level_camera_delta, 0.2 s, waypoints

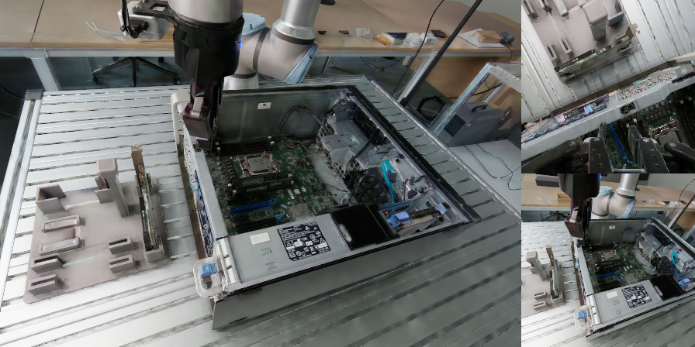R -37 279 314, 0 100 1, 9 -1 100, 28. Camera 501, 12 74 66, 99 -17 0

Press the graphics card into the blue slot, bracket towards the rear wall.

R477503482500533500501
